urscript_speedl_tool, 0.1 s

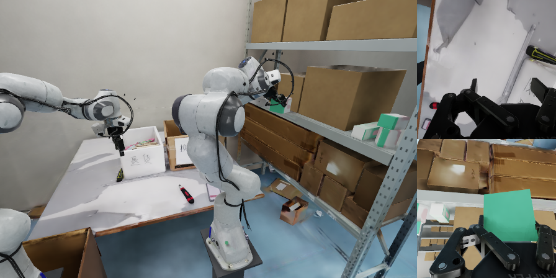R 379 278 1068, 66 64 39, -50 -2 86, 71. L -488 531 986, 0 100 0, -60 0 80, 88. Camera 808, 0 41 91, 100 0 0

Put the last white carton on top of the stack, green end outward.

speedl(in_tool([-0.073, -0.124, 0.012, 0.14, 0.03, 0.11]), a=5) # right
rq_move(166) # right
speedl(in_tool([0.000, 0.000, 0.000, 0.00, 0.00, 0.00]), a=5) # left
rq_move(0) # left
